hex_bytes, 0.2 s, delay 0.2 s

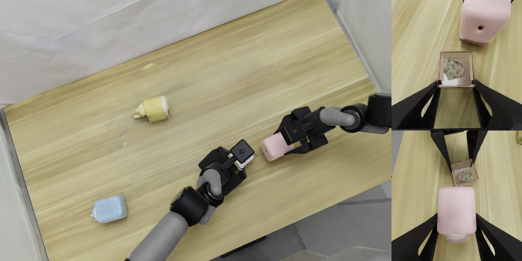R 220 872 182, -57 78 -26, -42 0 91, 53. L 101 913 138, 51 75 41, 64 -1 -77, 52. Camera 945, 0 97 24, 100 0 0

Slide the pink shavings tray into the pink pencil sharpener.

80080080080080080078B80780A82C7F88068007A5
